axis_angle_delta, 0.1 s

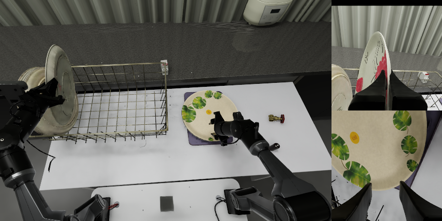R 289 -227 123, 37 16 -91, -90 -15 -40, 40. L 360 347 422, 97 -17 -17, -15 -98 14, 3. Camera 4 5 865, 47 -3 -88, -6 -100 0

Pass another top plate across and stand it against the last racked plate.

right position: -1.4 -2.4 -4.1; rotation: -0.58 0.76 -0.30 8.4; gripper: 4.1
left position: 0.8 1.3 -2.5; rotation: -0.94 0.34 -0.07 11.9; gripper: 0.0
